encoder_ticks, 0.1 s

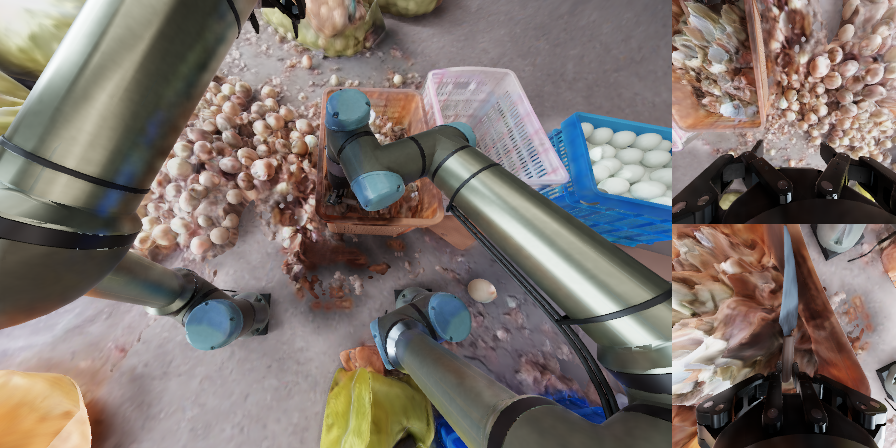R joints 111 -97 112 -106 -90 -40, 350 -29 231, 0 0 -100, -88 47 0, 18. L joints 59 -78 61 -96 -80 -24, 656 121 496, 40 -3 -92, 8 100 0, 87. Camera 74 4 768, 33 -3 -94, -3 -100 2
3309,941,3327,843,1020,1588,18,2719,1165,2746,959,1137,1779,87

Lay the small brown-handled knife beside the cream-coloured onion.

3309,938,3318,855,1020,1587,2,2719,1165,2746,959,1137,1779,88
